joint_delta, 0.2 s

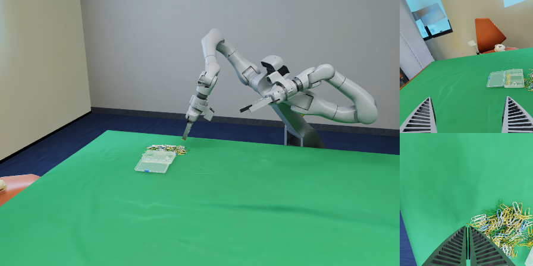R joints 93 -22 -130 -128 27 -25 60, 454 -93 50, 32 -19 -93, 51 86 0, 2. L joints 119 33 -156 -164 -153 60 17, 289 282 289, 93 -1 -36, -13 -94 -31, 119. Camera 1015 1689 754, -32 -88 -34, -94 34 0

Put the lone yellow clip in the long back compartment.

R501509513525499516508498
